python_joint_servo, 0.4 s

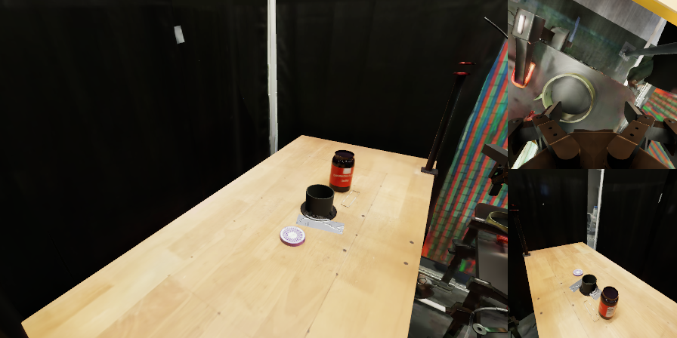R joints -260 -100 156 -146 -90 -110, 173 -217 36, 0 0 -100, 50 -87 -1, 85. Camera 339 660 464, 58 -67 -47, -77 -64 -3
arm.servo_j([-4.542, -1.743, 2.726, -2.552, -1.571, -1.924])
arm.gripper.move(0.085)

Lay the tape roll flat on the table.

arm.servo_j([-4.543, -1.719, 2.737, -2.589, -1.570, -1.925])
arm.gripper.move(0.045)
